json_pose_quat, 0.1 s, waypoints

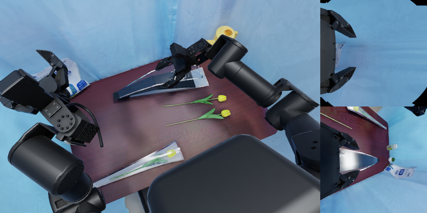R 483 -77 134, 8 74 -66, 100 -10 1, 83. L 487 293 470, 89 45 -5, 45 -89 0, 108. Camera 155 40 836, 26 -10 -96, -36 -93 0
{"right": {"position": [0.483, -0.077, 0.134], "rotation": [0.272, -0.673, -0.615, -0.307], "gripper": 0.083}, "left": {"position": [0.487, 0.293, 0.470], "rotation": [0.160, -0.706, -0.167, -0.669], "gripper": 0.108}}

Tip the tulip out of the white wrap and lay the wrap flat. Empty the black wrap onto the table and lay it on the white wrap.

{"right": {"position": [0.481, -0.121, 0.110], "rotation": [0.261, -0.695, -0.593, -0.311], "gripper": 0.072}, "left": {"position": [0.486, 0.293, 0.470], "rotation": [0.159, -0.707, -0.168, -0.669]}}
